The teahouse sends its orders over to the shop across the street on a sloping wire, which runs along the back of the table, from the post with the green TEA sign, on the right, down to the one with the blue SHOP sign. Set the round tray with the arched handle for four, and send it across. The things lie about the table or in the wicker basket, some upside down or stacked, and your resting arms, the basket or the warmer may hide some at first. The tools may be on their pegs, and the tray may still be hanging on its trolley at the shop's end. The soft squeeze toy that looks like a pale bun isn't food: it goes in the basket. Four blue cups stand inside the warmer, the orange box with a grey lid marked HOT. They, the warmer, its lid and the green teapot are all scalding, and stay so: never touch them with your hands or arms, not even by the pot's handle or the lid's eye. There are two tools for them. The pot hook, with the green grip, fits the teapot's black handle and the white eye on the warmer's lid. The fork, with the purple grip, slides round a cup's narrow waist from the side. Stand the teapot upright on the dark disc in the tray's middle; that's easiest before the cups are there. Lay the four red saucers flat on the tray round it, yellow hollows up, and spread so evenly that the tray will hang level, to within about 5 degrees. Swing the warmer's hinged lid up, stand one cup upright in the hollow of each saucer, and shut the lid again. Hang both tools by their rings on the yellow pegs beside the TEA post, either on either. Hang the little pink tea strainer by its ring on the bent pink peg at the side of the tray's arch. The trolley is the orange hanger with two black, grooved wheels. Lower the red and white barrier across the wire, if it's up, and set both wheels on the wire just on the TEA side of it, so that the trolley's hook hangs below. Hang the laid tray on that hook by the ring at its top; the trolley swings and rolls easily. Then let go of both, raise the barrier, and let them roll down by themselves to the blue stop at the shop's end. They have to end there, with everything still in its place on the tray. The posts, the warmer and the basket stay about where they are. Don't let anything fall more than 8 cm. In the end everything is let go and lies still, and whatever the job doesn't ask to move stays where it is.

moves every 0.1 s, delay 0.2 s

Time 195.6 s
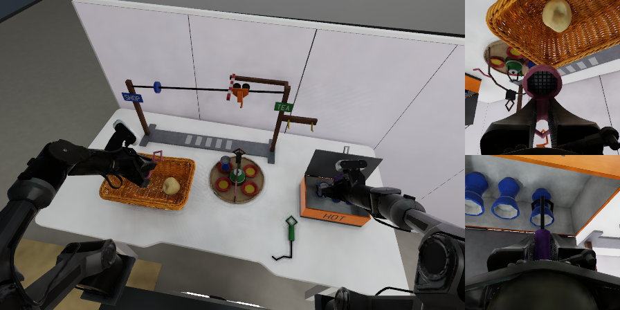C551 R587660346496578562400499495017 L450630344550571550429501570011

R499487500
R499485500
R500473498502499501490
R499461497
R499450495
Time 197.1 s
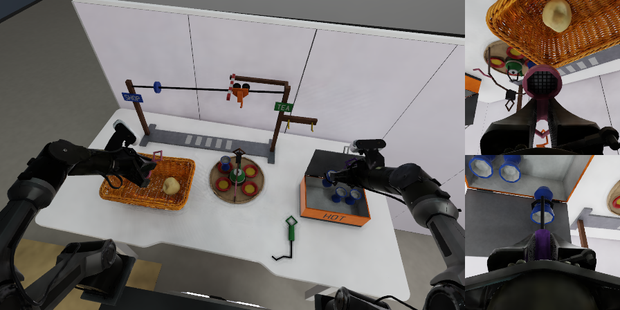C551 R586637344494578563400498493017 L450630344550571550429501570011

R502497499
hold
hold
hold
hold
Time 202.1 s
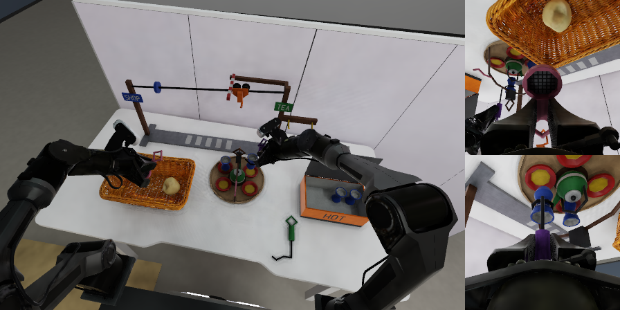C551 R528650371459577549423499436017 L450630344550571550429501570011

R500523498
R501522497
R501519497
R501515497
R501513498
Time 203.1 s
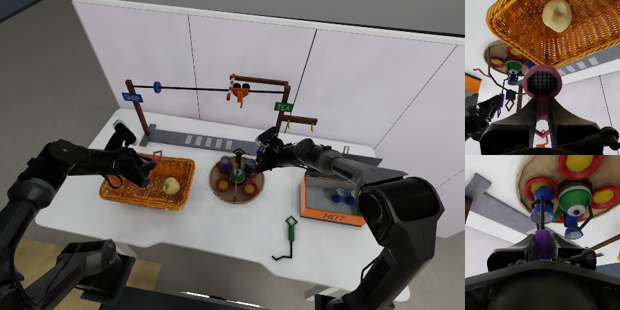C551 R528659371458576550423500436017 L450630344550571550429501570011

R502504496
R505503494
R509501492
R512500488
R514497486
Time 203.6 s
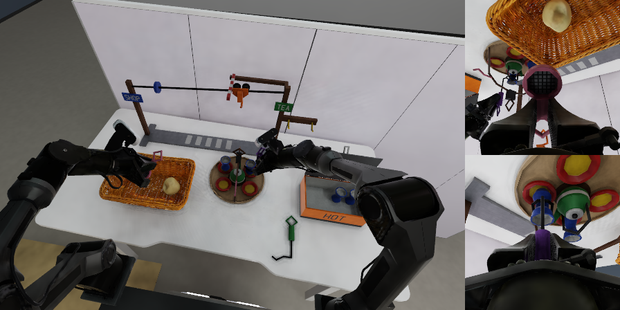C551 R528661369458577548424499435017 L450630344550571550429501570011

R515495485
R515495484500500500490
R512495487
R509496489
R505494492
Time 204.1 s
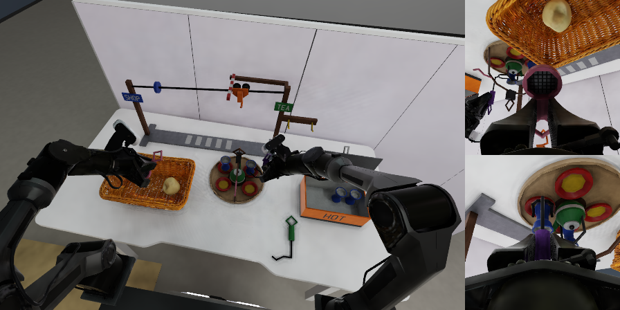C551 R534661364459578548423499436017 L450630344550571550429501570011

R503491494
R504483494
R507476492
R516470486500501501490
R525467483500503501490
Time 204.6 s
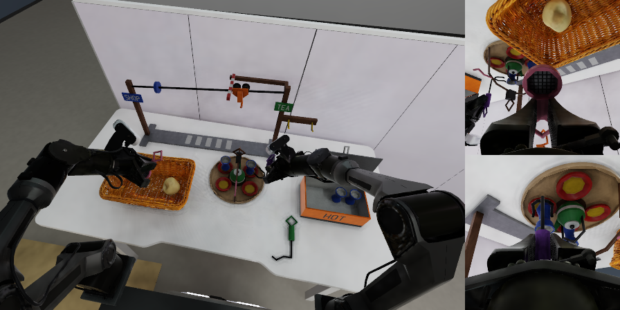C551 R536657362459577549423500436017 L450630344550571550429501570011

R532472480500505500490
R536481477499507500490
R537487477498507500490
R538490477498509500490
R539491477498510500490
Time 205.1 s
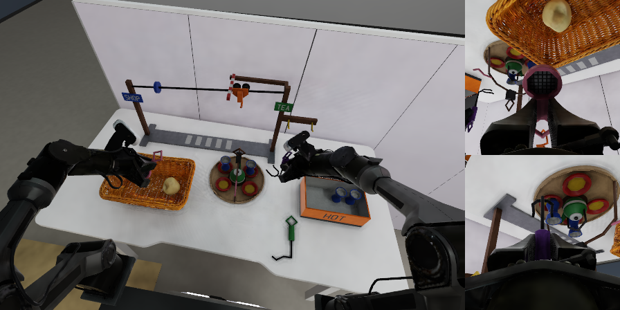C551 R549646355463577552419500442017 L450630344550571550429501570011

R539492476498511500490
R527495482499508500490
R527497483499509500490
R531498481499511500490
R537499479499513500490
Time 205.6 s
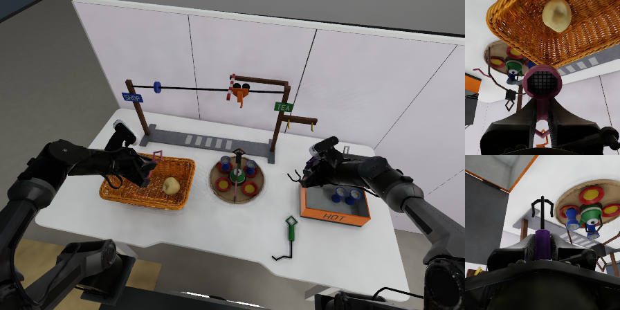C551 R564643348472577557410500455017 L450630344550571550429501570011

R539501478499515500490
R539503477499516501490
R535504478499515501490
R535505478499516501490
R532504480499515501490
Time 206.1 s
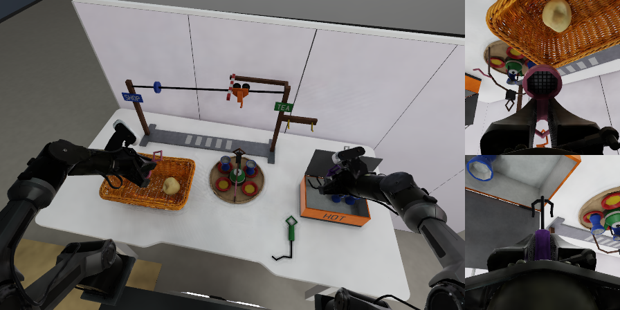C551 R580644340485577562403500476017 L450630344550571550429501570011

R529504482500514501490
R520502488500510500490
R516502490500509500490
R516501491501508500490
R516501491500508500490
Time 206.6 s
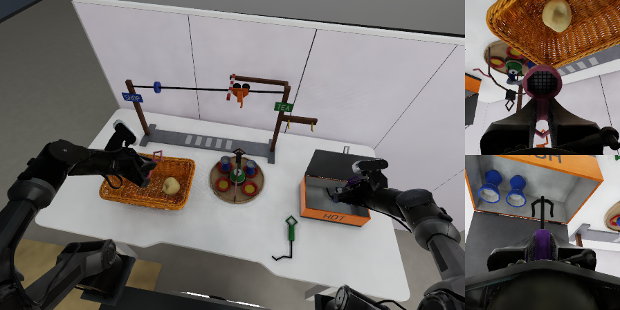C551 R589646335494578563400499491017 L450630344550571550429501570011

R514500492500507500490
R511500494501506500490
R509500494500505500490
R508500494500505500490
R508499495501505500490
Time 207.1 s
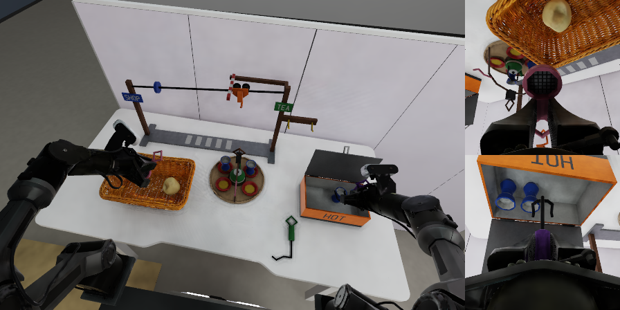C551 R594647332499578563400499500017 L450630344550571550429501570011

R509500494500505500490
R507500495500503500490
R504499497
R502499498
hold
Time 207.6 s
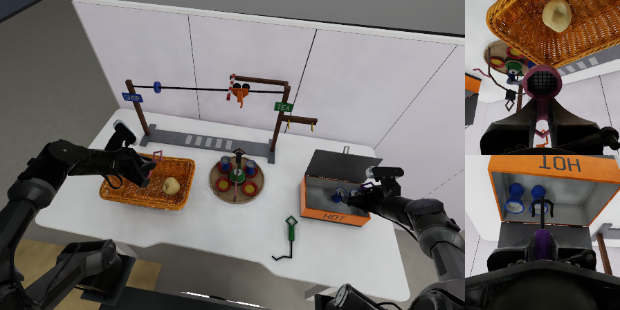C551 R597647331502578563400499504017 L450630344550571550429501570011

hold
hold
hold
hold
hold
hold
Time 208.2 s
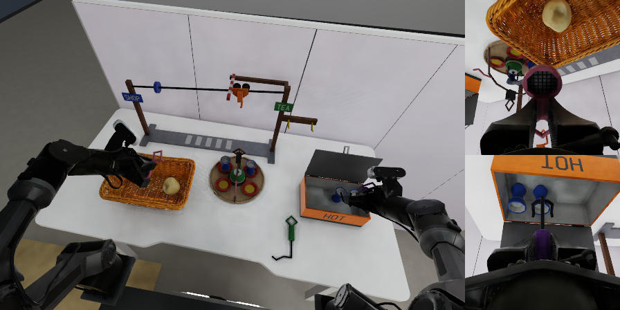C551 R598647331503577563400499505017 L450630344550571550429501570011

hold
hold
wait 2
R500508499
R500516499
R501528500
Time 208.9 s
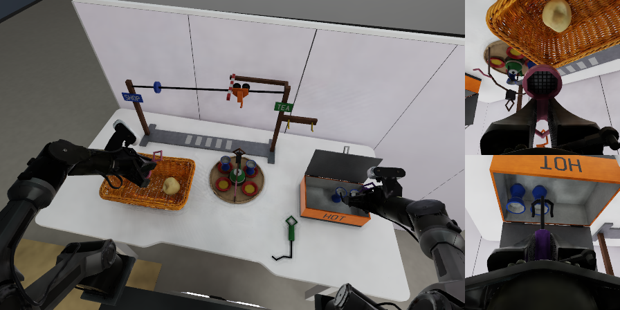C551 R597647330502578563400499504017 L450630344550571550429501570011

R503537501
R504536503
R504529504
R504517507
R503509508
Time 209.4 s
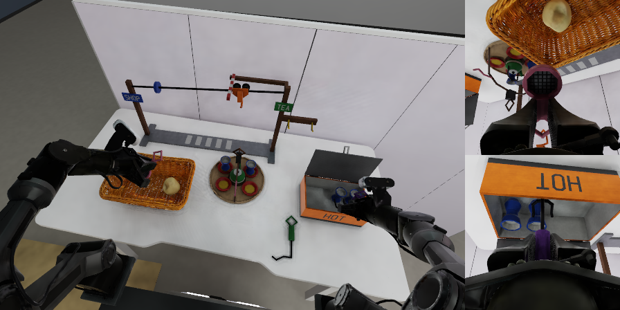C551 R597659331502577564400499505017 L450630344550571550429501570011

R501505506
R500503505
R501501504
R502501503
R502501503
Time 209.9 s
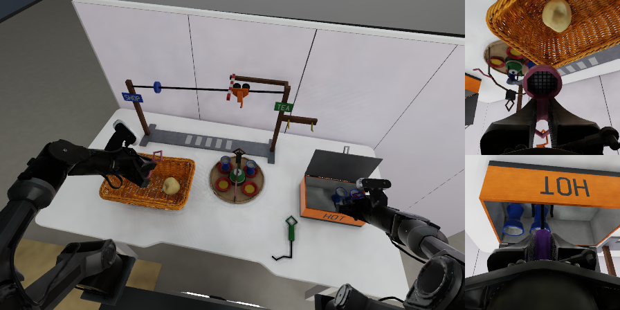C551 R597661332503577564400499506017 L450630344550571550429501570011

R502501503
R501501504
R501501504
R501501509
R501500513
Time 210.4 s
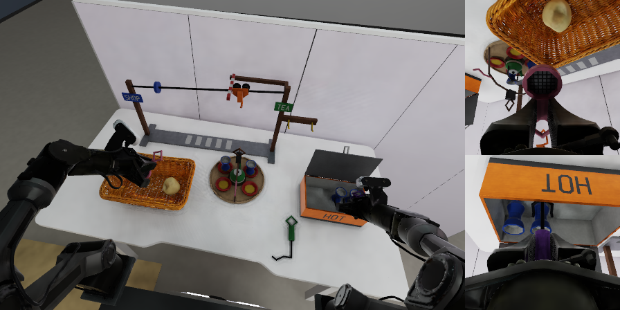C551 R598661333503577563400500505017 L450630344550571550429501570011

R501500516
R502500517
R501500518
R501500518
R501499515
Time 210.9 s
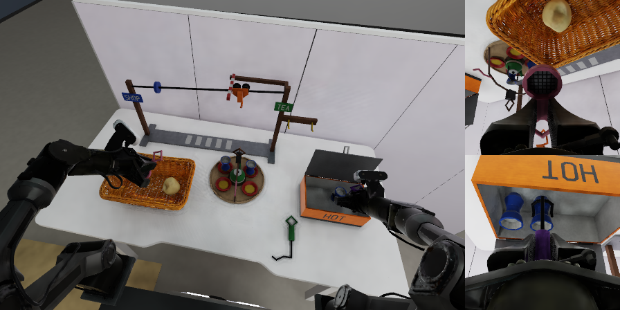C551 R598661340503578563400500505017 L450630344550571550429501570011

R501499512
R501496506
R501494502
R500493500
R500491500
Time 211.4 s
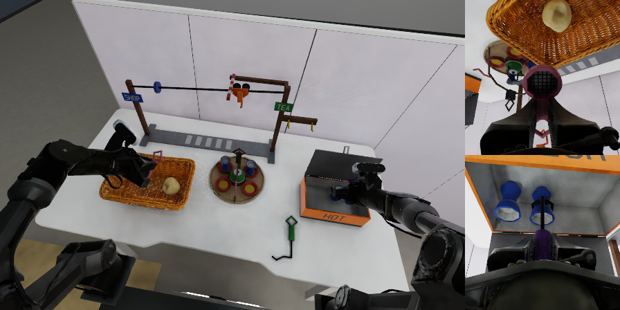C551 R599660344503578563400499506017 L450630344550571550429501570011

R499488500
R498485500
R498473498502499500490
R499462497
R499451495
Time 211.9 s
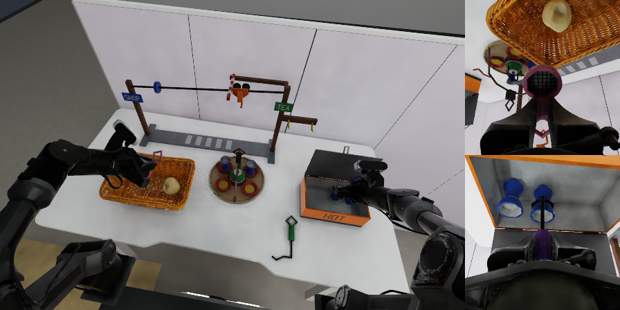C551 R598655344503578563400499506017 L450630344550571550429501570011

R500446493
R500455493
R501466494
R501481495
R501490496
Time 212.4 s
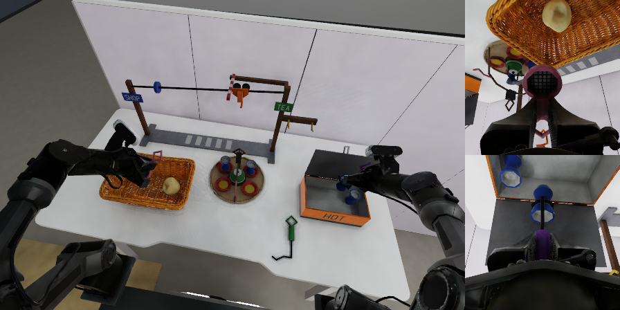C551 R597639343501578563400498504017 L450630344550571550429501570011

R502494497
R502494498
R502494499
R502494499
R502495499
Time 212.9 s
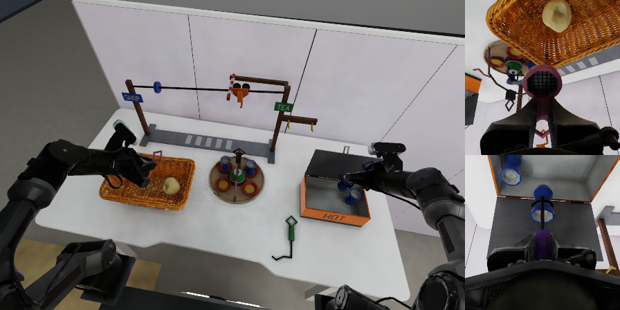C551 R597638342501578563400498504017 L450630344550571550429501570011

R502497500
hold
hold
hold
hold
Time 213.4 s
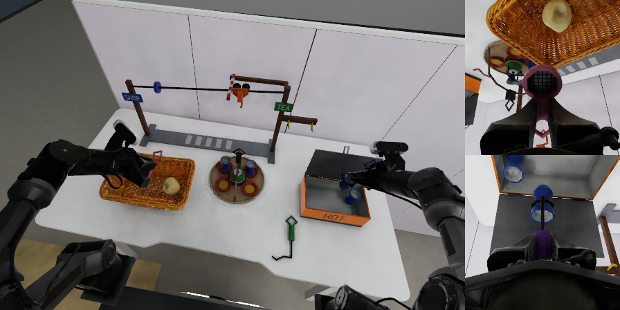C551 R598637342502577563400499504017 L450630344550571550429501570011

R495499500
R490497499500498500490
R480494499500496500490
R470492499500493500490
R461490499499492500490
R458489498499491500490
R461489498500492501490
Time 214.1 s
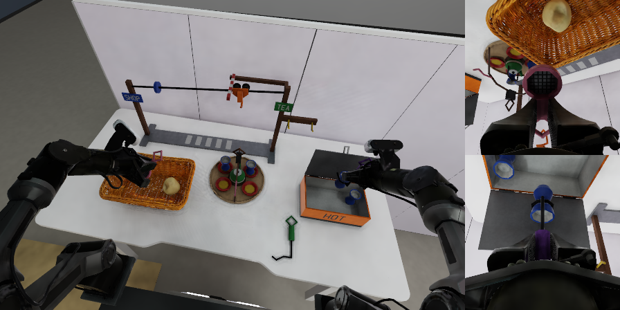C551 R588633341498577563400500497017 L450630344550571550429501570011

R462489498500492500490
R460488499500491501490
R459487498500491500490
R458487498500490500490
R457487498500491500490
